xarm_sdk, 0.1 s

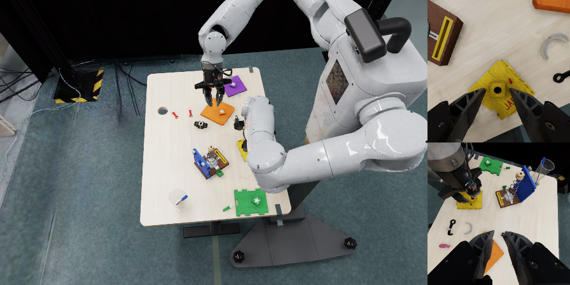R 370 -235 180, 0 42 -91, 97 21 10, 23. L 226 -105 31, 1 0 -100, -51 -86 0, 47. Camera 428 470 1071, -4 -50 -86, -100 9 0
right.set_servo_cartesian([370.1, -234.6, 180.3, 173.6, -24.3, 104.8])
right.set_gripper_position(248)
left.set_servo_cartesian([226.4, -104.8, 30.8, -180.0, -0.5, -30.4])
left.set_gripper_position(507)

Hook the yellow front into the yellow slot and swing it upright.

right.set_gripper_position(236)
left.set_servo_cartesian([225.1, -104.6, 25.9, -179.9, -0.4, -30.6])
left.set_gripper_position(516)
